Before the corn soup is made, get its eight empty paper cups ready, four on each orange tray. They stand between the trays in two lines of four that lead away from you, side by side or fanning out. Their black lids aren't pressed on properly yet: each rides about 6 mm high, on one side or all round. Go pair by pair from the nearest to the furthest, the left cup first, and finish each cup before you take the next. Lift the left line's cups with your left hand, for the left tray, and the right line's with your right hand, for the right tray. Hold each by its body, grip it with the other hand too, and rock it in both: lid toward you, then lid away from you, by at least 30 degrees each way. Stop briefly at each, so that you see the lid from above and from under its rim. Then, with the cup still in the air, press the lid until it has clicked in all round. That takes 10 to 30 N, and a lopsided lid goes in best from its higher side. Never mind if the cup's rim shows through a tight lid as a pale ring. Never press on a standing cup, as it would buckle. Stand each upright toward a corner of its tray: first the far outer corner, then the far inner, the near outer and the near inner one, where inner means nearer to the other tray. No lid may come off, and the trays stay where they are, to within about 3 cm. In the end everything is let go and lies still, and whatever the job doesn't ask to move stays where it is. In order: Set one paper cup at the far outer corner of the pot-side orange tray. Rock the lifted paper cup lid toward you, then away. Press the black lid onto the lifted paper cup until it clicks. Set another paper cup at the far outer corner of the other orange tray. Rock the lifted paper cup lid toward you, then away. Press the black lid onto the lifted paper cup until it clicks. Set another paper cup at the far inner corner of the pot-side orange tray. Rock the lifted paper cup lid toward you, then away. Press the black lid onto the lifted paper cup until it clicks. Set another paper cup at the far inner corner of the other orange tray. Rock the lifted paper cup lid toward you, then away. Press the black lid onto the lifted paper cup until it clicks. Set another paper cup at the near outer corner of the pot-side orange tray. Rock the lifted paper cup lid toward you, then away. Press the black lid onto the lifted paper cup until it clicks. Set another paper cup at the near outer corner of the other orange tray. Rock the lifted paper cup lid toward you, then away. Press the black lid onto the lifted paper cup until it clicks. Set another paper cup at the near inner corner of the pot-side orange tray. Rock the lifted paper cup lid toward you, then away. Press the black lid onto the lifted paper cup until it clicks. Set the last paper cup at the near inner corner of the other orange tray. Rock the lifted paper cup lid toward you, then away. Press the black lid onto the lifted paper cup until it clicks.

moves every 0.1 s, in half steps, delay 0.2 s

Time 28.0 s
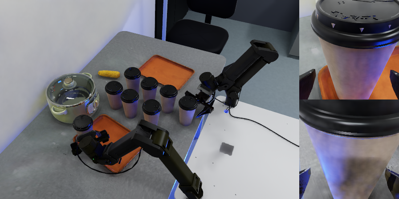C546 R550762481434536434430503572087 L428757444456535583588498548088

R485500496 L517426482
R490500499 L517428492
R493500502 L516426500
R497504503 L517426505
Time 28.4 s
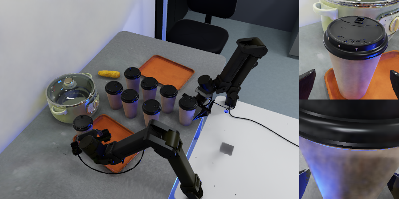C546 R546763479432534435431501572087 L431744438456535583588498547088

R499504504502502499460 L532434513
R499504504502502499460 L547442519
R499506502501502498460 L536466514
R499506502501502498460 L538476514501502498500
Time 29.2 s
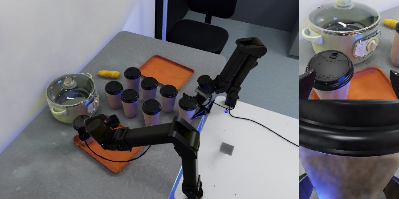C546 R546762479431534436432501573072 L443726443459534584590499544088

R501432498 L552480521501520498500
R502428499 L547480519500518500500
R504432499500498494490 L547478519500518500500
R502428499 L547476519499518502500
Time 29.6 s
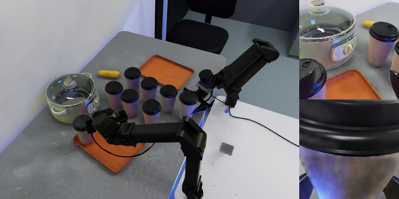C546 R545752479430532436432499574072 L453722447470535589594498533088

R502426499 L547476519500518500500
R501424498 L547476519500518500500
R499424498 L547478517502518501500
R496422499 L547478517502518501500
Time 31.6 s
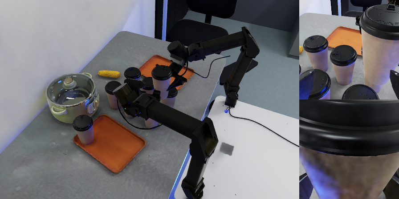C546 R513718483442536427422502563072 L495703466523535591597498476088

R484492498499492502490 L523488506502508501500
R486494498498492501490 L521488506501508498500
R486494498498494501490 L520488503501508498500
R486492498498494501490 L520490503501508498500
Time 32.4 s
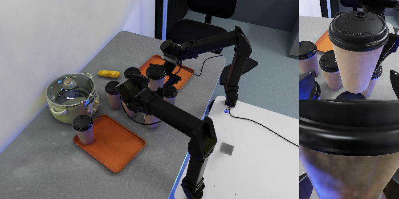C546 R507717483445536424419502559072 L501701469530535589595498469088

R499494496 L505496497
R499494498 L505496497
R501494498 L505496497
R501494498 L504496499
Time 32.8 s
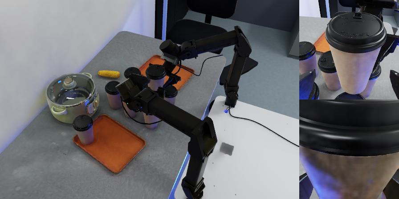C546 R507717483446536424419502559072 L501701469531535589595498468088

R501496498 L502496499
hold
hold
hold
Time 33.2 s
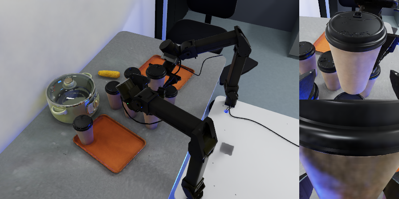C546 R507716483446535423418502558072 L501701468531535588595498468088

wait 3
L512510524
L523518546
L523524560
L512524555
L503520542
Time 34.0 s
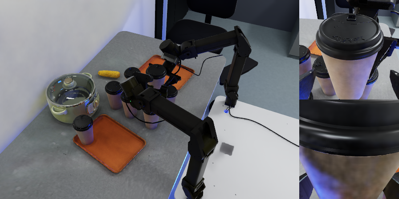C546 R507716483446534423418501558072 L505702473533534588594498466088

L501518534
L502516532
L501516527
L501512521
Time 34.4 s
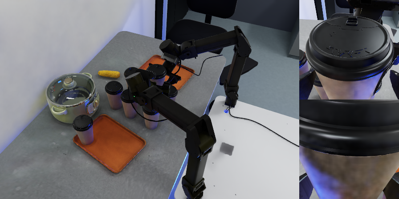C546 R507716483446534423418501558072 L508705482532534588594499466088

L499510518
L497510512
L495508509
L495506505500496500460
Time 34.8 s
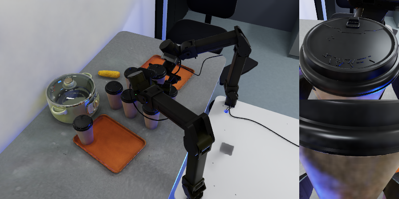C546 R507716483446534423418501558072 L509706484532535588594498466088

L495506503500496500460
L498506501499498498460
L498506501499498498460
L498506501499500498460
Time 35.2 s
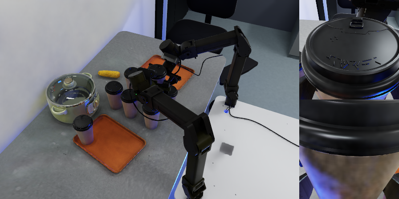C546 R507716483447534423418501557072 L508706485531534589595499467079

R495500503504502507490 L499506502502500507490
R493500502510502517490 L502504501508500517490
R490496506516502531490 L502502499514498531490
R490492506520500541490 L502500499520498541490
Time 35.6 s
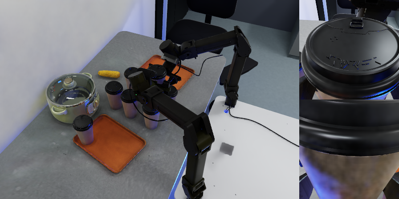C546 R507717483446534423418499557072 L508707485531534589595501467079

R488490507521500545490 L502500499521498543490
R488490507523502546490 L502498499521500543490
R488486505523502546490 L501498498521500543490
R488486507523502546490 L501498498521500543490
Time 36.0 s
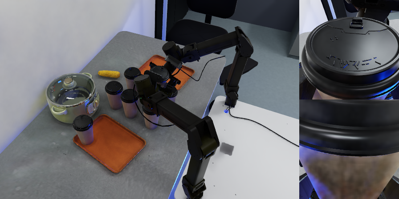C546 R506717483439529427421472555072 L510708484522529593591528470079

R490488506519502538490 L500498500519500538490
R493488504516502533490 L500498500516500533490
R495490503511502522490 L500498500509498519490
R498492501506500510490 L498498499504498509490
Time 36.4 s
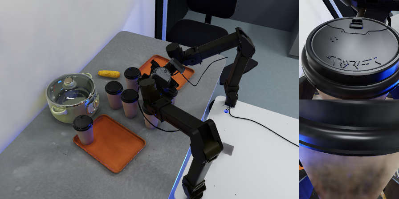C546 R504717484432523430431449551072 L510708484517522596582552474079

R500494500
R500494500
R500496500
R500496500
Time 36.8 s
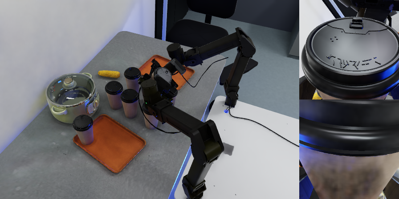C546 R504716484431522431433445549072 L510708484516521596580555475079

R500496500
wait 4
R501500498493500488490 L498500501493500488490
R503502497486500475490 L496500501486500475490
R507506496481500464490 L498502501481500462490
R508508494478500459490 L499506502479500457490
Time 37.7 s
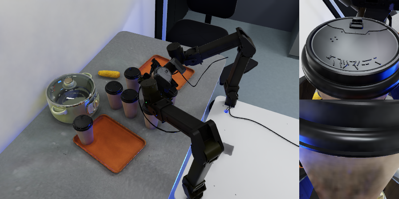C546 R504715484432523431431448550072 L510707484517522596581553474079

R510508494477500456490 L498506501477500454490
R508506494475500456490 L498506501477500454490
R510506494475500456490 L498506501477500454490
R510504494475500456490 L498506501477500454490
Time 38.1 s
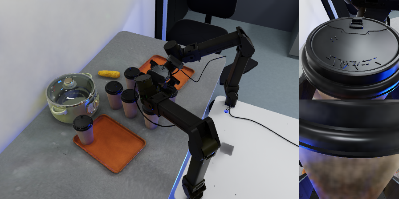C546 R505716484438530428422471556072 L509706485523529593591529469079

R510502494475500456490 L498504501477500454490
R508502494475500456490 L498504501477498454490
R508500494475500456490 L499506502477498454490
R507500496477500456490 L498506501477500454490
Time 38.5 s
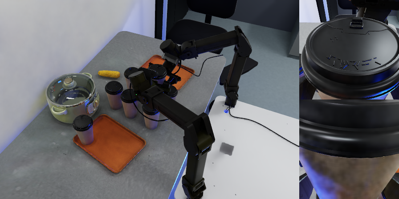C546 R507716483446535423418500558072 L508706485531534589594500467079

R507500496477500456490 L497506503477500454490
R509500496477500456490 L498508501475500454490
R510498494477500456490 L498508501475498456490
R507498496477500456490 L498510501477498456490
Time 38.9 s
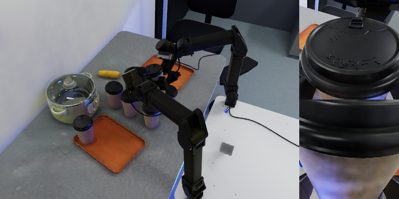C546 R508716482457537418423532555072 L507707486541536584590468470079

R507500498481500464490 L500510500481500464490
R505500497483502471490 L500508500484500469490
R502498499490502483490 L502506501488500482490
R499500502494500492490 L502506501494498492490
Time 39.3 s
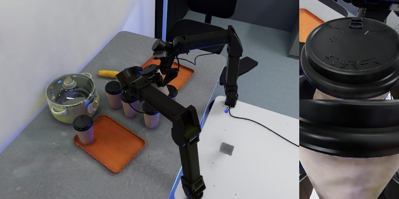C546 R510715481465537414432553550072 L506707486548535580581447474079

R497500503 L499504502
R495500503 L499504502
R495500503 L499504502
R495500503 L499504502
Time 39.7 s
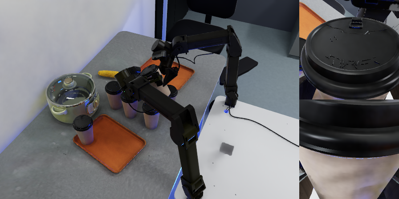C546 R510715481467536413435558549072 L506707486550535579578442476079

R495500503 L499504502
R497500503
hold
hold
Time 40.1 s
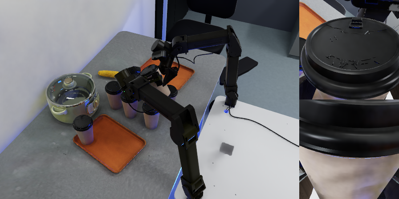C546 R510715481467535412435558548072 L506707486550535579578442477079

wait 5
R496502501507502512490 L502502499505502512490
R495504503514502525490 L504500499512502524490
R493500504519502536490 L505496497519500536490
R491496504521500543490 L505494497521500543490
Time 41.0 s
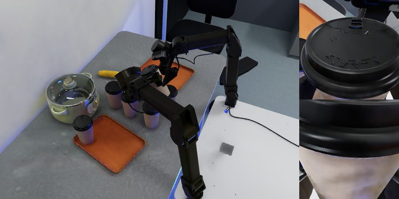C546 R510716481465535413433555549071 L506708486549535580580445475079

R488496505523500544490 L502494499521500543490
R488496505523502544490 L502494499521500543490
R489496503523502544490 L505496497521502543490
R489496503523502544490 L503496497521500543490
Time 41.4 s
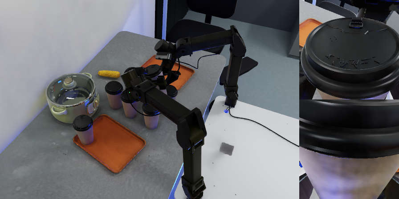C546 R509717482456537418421528555071 L507707486539536585591472470079

R491496504517500536490 L502496499518500534490
R491494502514500526490 L500496500512500524490
R494494500506502514490 L500496500507502512514
R498494499504502507490 L501496498503502505510
